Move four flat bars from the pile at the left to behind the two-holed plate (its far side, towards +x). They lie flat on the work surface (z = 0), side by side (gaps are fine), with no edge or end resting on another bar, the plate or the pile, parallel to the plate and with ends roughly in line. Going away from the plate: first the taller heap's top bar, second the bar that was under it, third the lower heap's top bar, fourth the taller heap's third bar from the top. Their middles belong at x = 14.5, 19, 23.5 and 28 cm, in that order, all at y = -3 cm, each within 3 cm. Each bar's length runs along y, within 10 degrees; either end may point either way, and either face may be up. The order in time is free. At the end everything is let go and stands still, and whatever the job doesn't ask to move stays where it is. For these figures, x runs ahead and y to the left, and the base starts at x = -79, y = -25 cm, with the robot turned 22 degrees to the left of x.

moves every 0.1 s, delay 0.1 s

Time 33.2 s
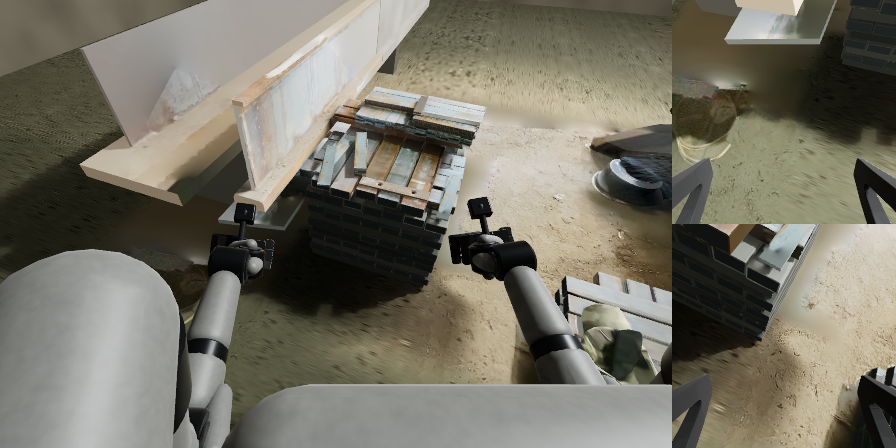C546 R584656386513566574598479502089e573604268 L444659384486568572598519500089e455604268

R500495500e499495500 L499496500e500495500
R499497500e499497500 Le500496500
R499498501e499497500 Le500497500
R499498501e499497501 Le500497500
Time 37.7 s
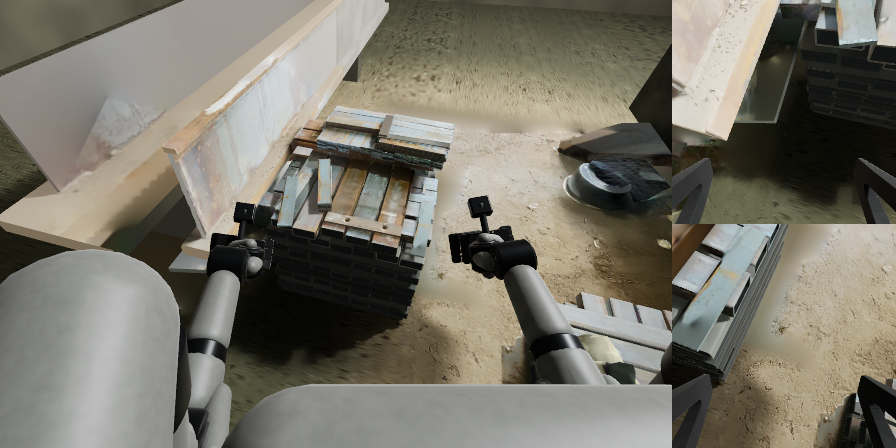C546 R588655385512566574598479502089e578603267 L448658381486568572598519501089e460604266

B518496494
B518496494
B519496495
B519496495
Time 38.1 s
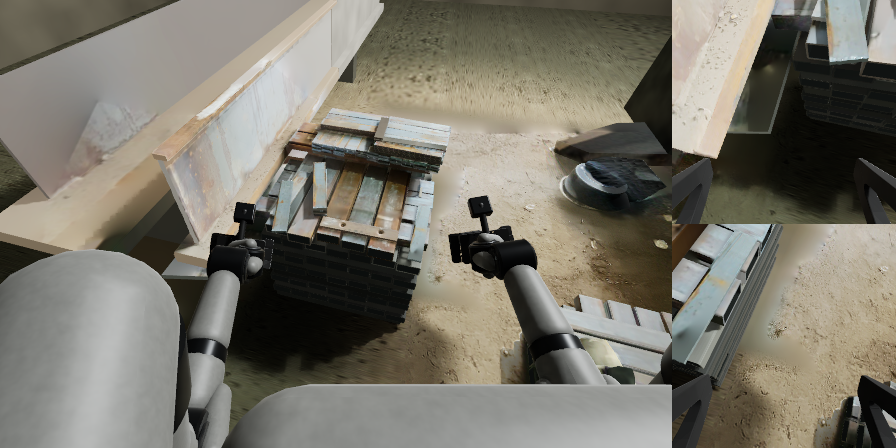C546 R587659389512566574598479502089e577607272 L446663387486568572598519501089e458608271

B519495495
B519495495
B519495494
B519496494
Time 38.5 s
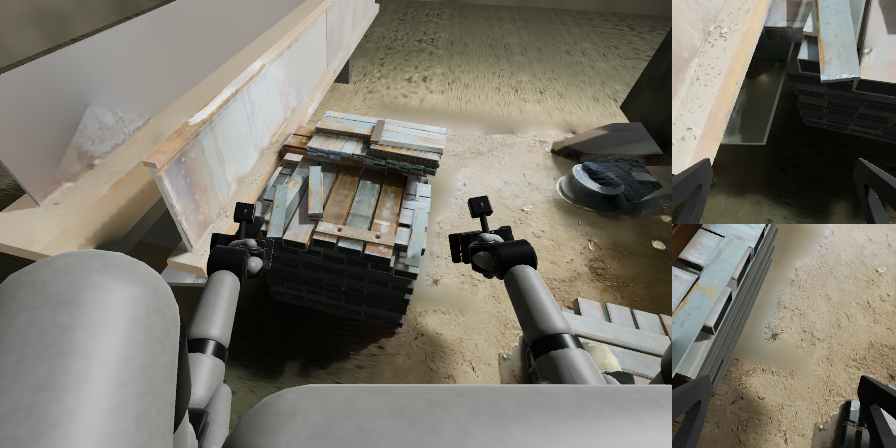C545 R588654389513566574598479501089e577602271 L447657387487568573598519500089e458602272

B519496494
B518496495
B518496495
B518495495
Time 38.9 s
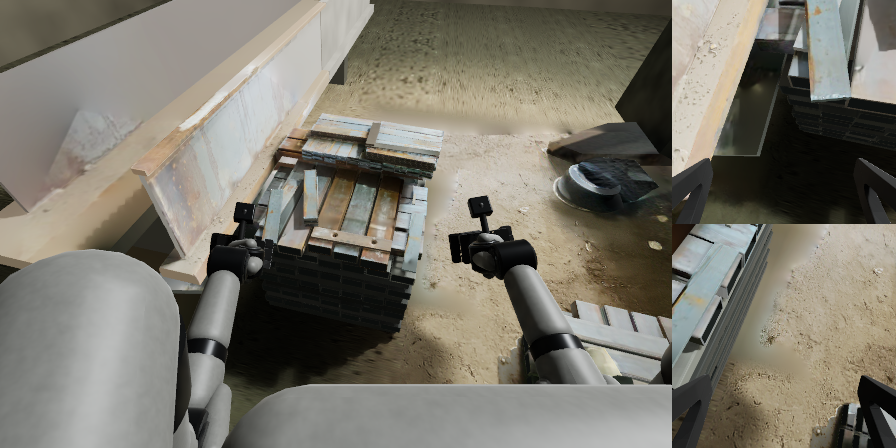C546 R583654385512566574598479502089e573602268 L443657383486568572598519501089e455603267

B518495494
B519495494
B519496495
B519496495
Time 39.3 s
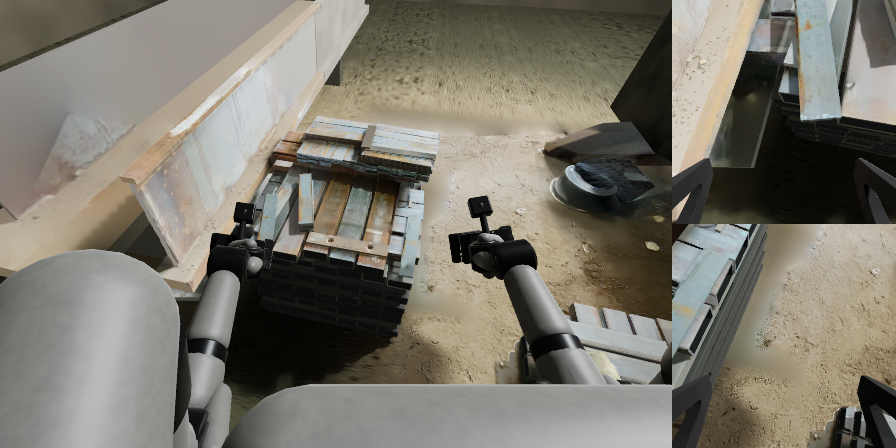C546 R586656386511566574598479503089e577604268 L446659381485568572598519502089e459605266

B519496495
B519496494
B519496494
B519496495
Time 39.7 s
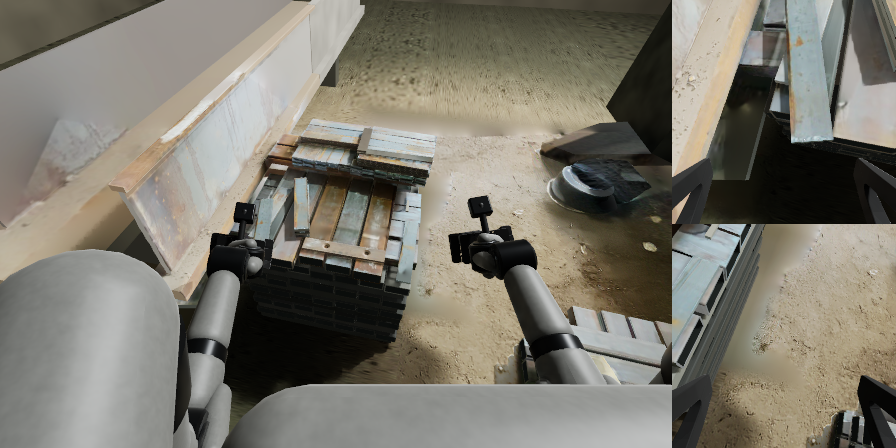C546 R585654387513566574598479501089e574602269 L445658385487567573598519500089e456603269

B518495495
B518495495
B518495495
B519496494
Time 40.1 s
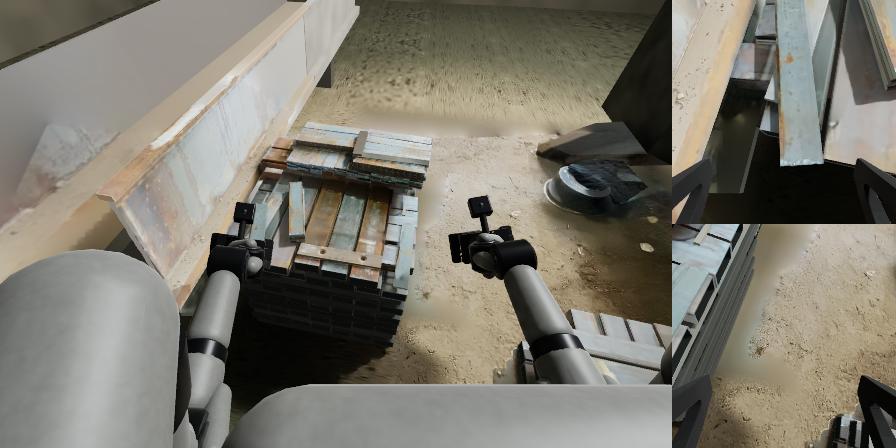C546 R585654381512566574598479503089e575602263 L444657378486568572598519501089e457603262

B519496494
B519496495
B519496495
B519496495
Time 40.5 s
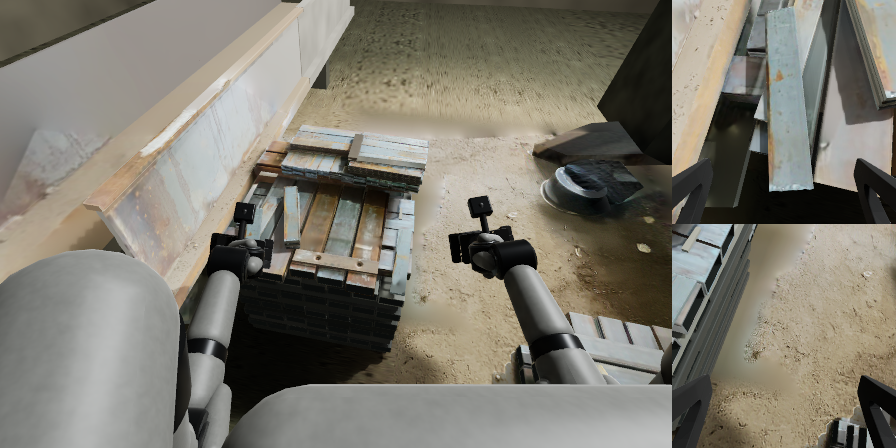C547 R583656388513566574598479501089e572604271 L443659386487568573598519500089e454605271

B519496495
B519495494
B518495494
B518495495
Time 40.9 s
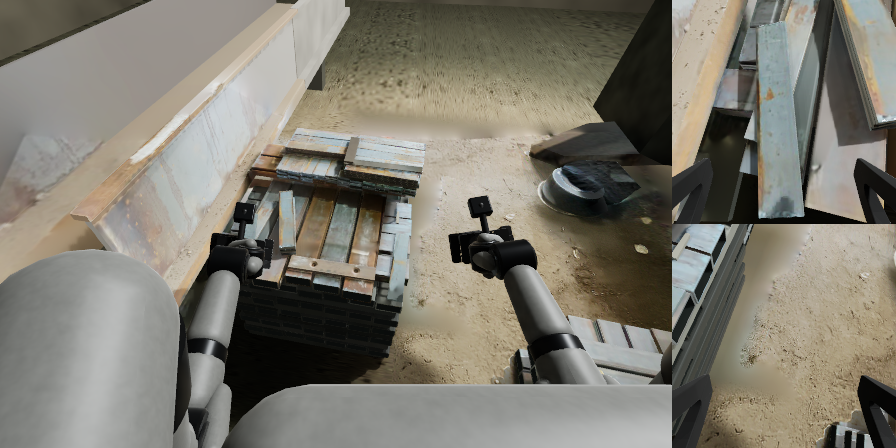C546 R584656387512566574598479502089e574605269 L444660384486567572598519501089e455605268

B518496495
B519496495
B519496495
B519496494
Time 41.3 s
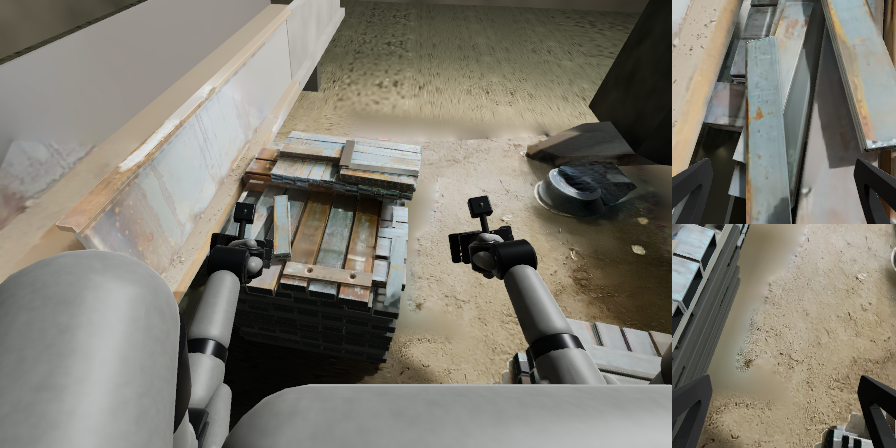C546 R585655385512566574598479502089e575604268 L444659383486568572598519501089e456604267

B519496494
B519496494
B518495495
B518495495
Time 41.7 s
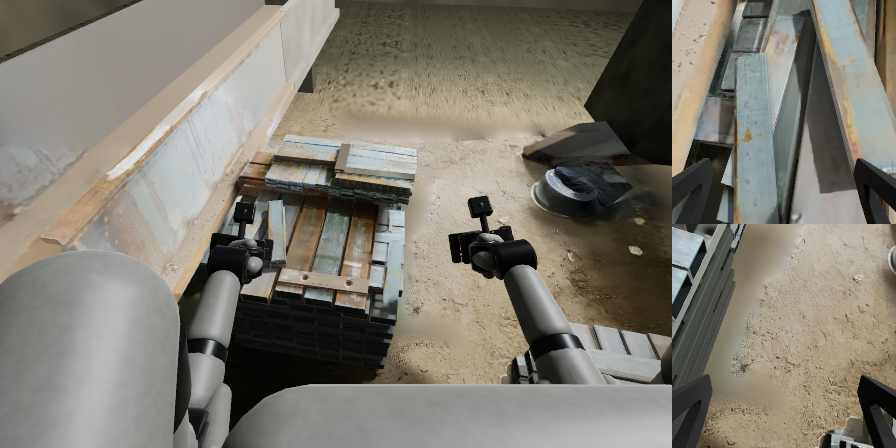C545 R587654388513566574598479502089e577602271 L447658386486568572598519501089e458603270

B518495495
B519496495
B519496494
B519496494
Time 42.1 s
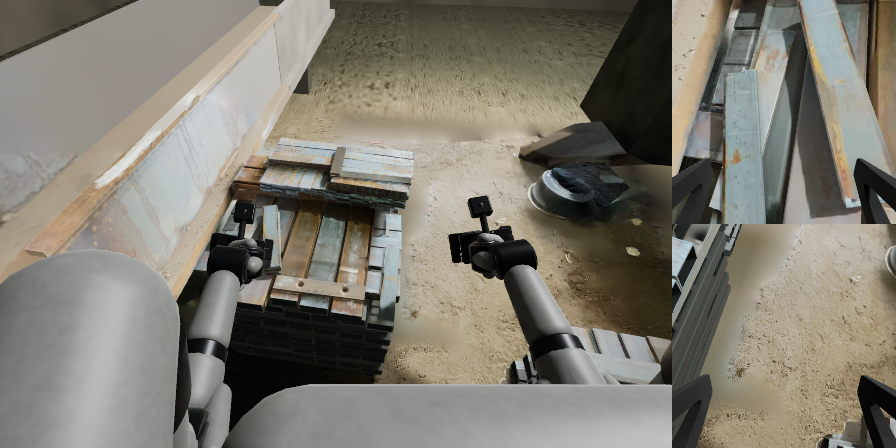C545 R581653389512566574598479503089e571601272 L441657386486568572598519502089e453602270

B519496495
B519496495
B519496495
B519496494
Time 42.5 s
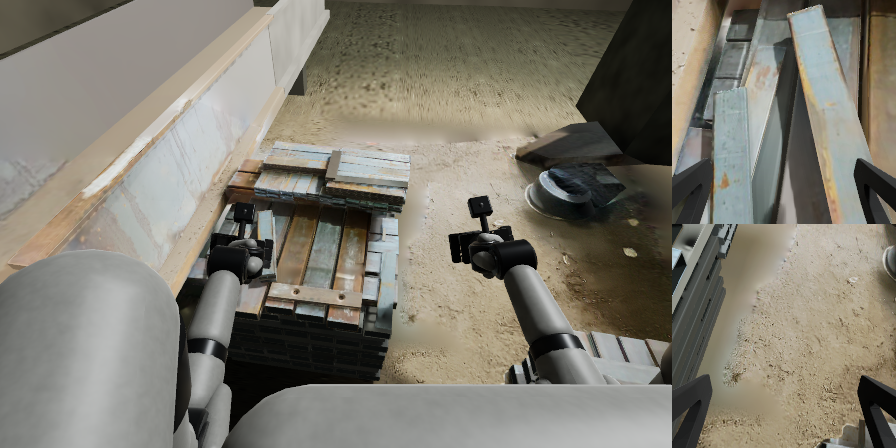C546 R584657385512566574598479502089e574605267 L444660382486568572598519501089e455606267

B519496494
B518495494
B518495495
B518495495
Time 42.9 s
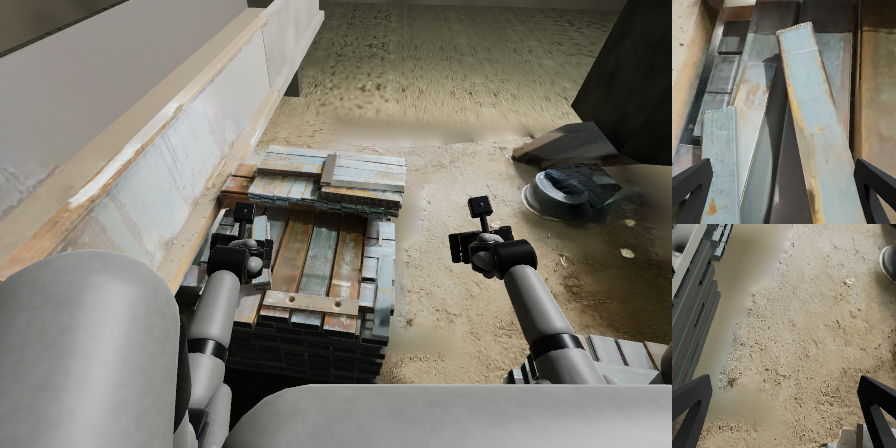C546 R586654387512566574598479503089e576603269 L445658383486567572598519502089e458603268

B519496495
B519496495
B519496494
B519496494
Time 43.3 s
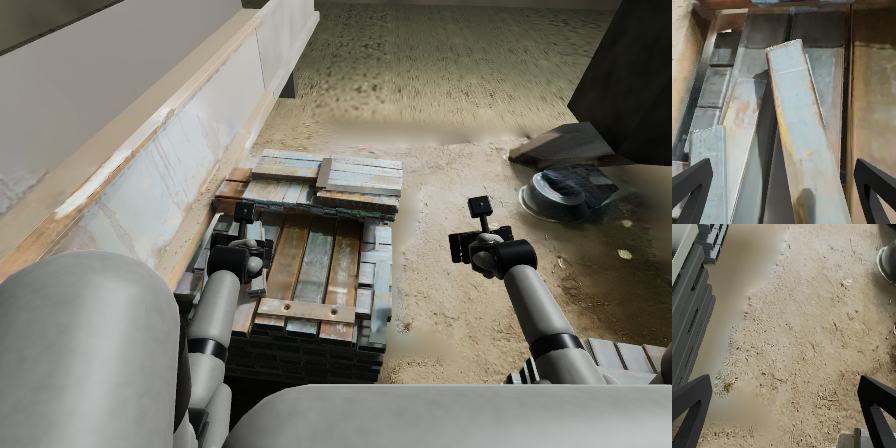C546 R586655387512566574598479502089e577603269 L446659384486568572598519501089e458604268

B519496495
B519496495
B519496495
B519496495
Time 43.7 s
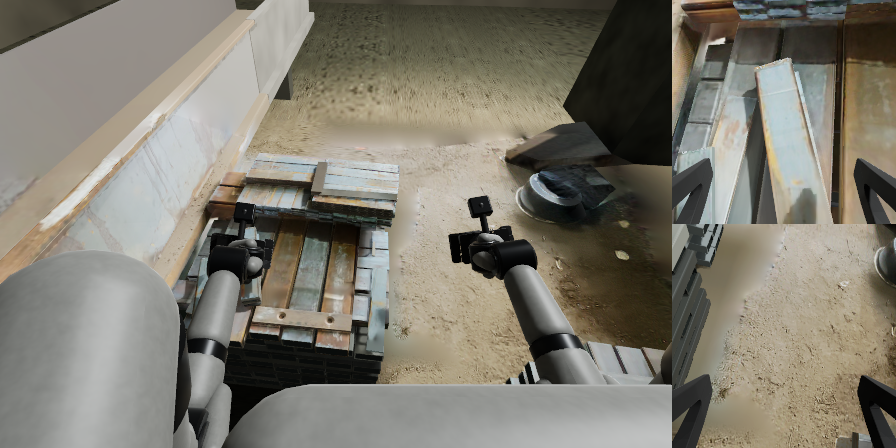C547 R588654385512566574598479502089e578602267 L447657382486567572598519501089e459603266

B519496494
B519496494
B519496495
B518495495
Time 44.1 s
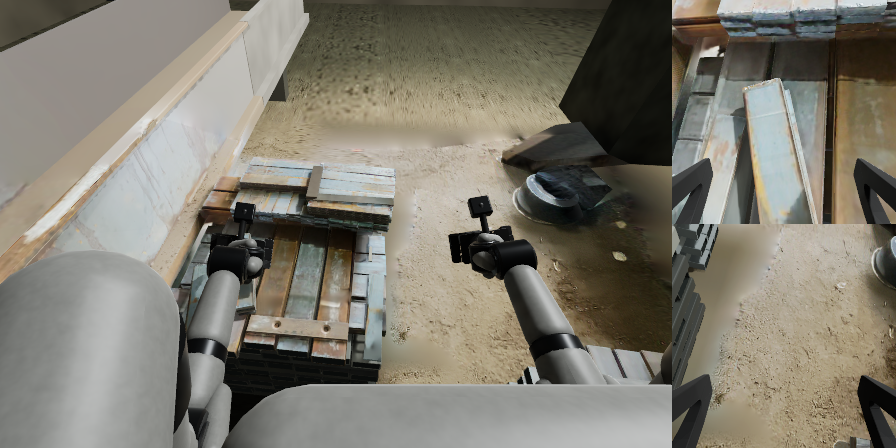C546 R584656386512566574598479502089e575604269 L444659383486567572598519501089e456605268

B518495495
B518495494
B519496494
B519496495
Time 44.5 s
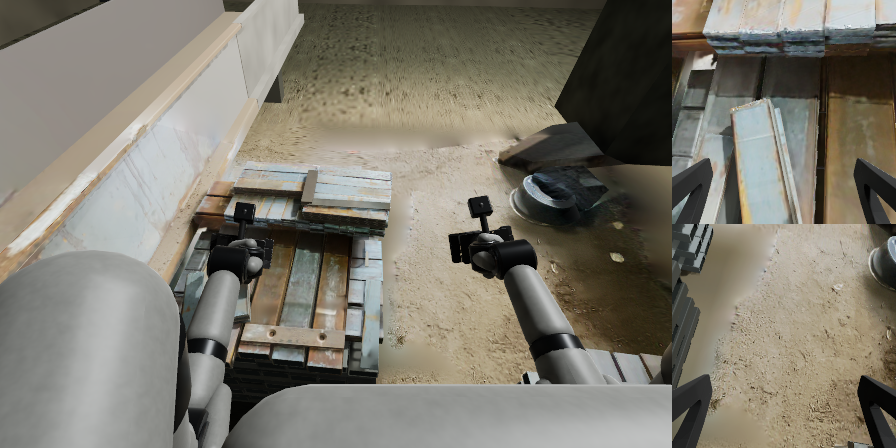C546 R584652387512566574598479502089e574600269 L443655384486567572598519501089e455601268

B519496495
B519496495
B519496494
B519496494
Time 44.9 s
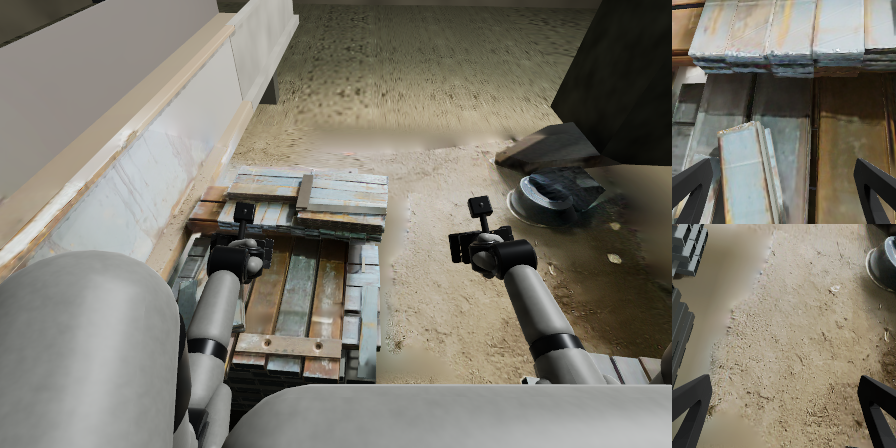C546 R584655386512566574598479503089e575603268 L444659382485567572598519502089e457604266

B519496495
B519496495
B519496495
B519496495
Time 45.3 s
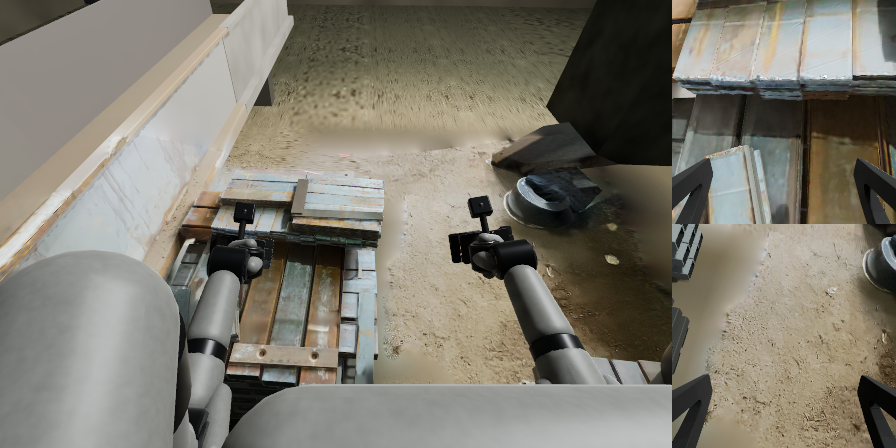C546 R585655387513566574598479502089e574604270 L445659385486567573598519501089e456604269

B518496495
B518496494
B518496494
B519496495
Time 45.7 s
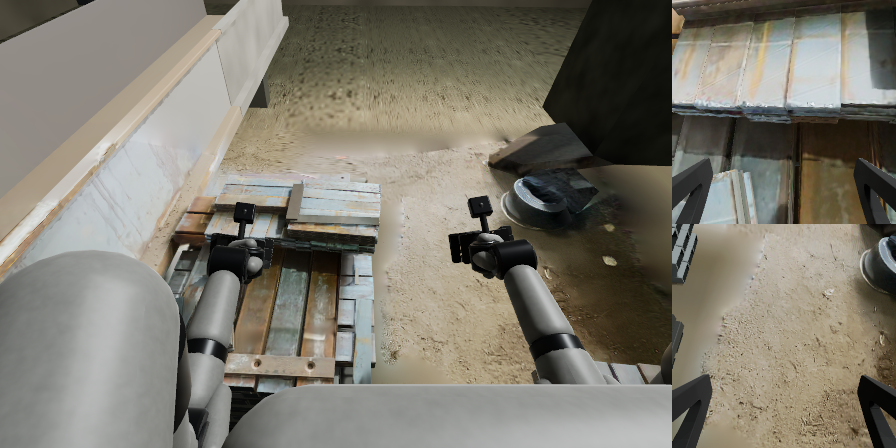C546 R583654389512566574598479502089e573602272 L442657386486567572598519501089e454603271

B514496496
B509497498
B505498499
hold
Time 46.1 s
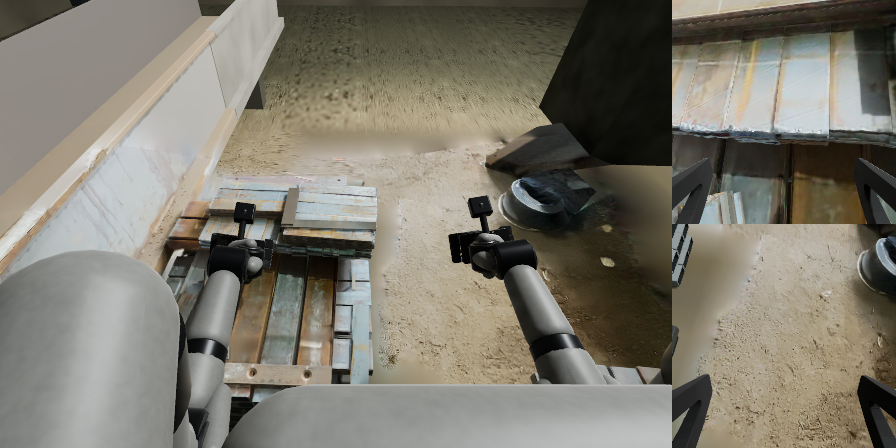C546 R584651387513566574598479502089e573599269 L443654385486567573598519501089e455599269

hold
hold
hold
L496489488495500498469
L492478476491500496469
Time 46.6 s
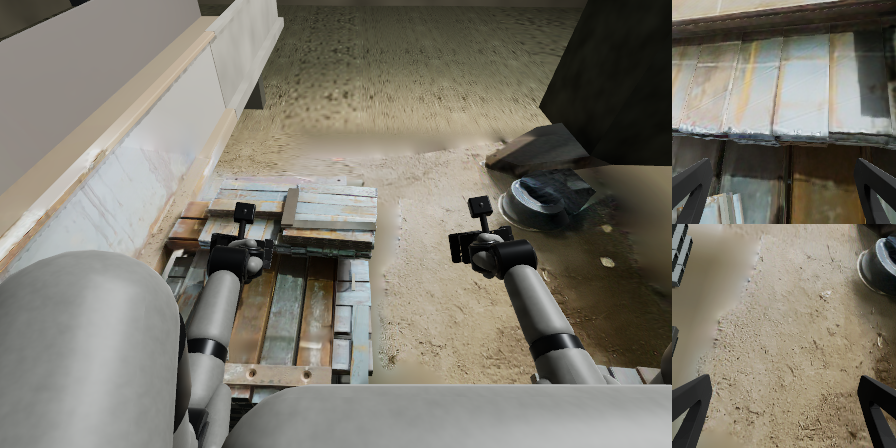C546 R584651387513566574598479502089e573599269 L444654384487569571598519500083e454599268

L484474461485500494483
L478481447480499493500
L478487442478499492500
L480491441477500492500
